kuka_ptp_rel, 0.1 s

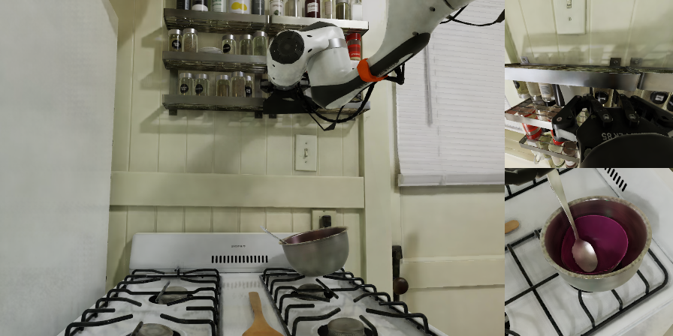R joints -6 11 5 -85 -103 140 102, 793 -116 535, 77 -64 6, 64 77 0, 43. Camera 47 529 209, 81 -58 9, -58 -82 0

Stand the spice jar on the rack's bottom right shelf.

PTP_REL {A1 0.04, A2 -0.01, A3 -0.09, A4 0.02, A5 0.06, A6 0.08, A7 -0.05}
GRIP(3.3)
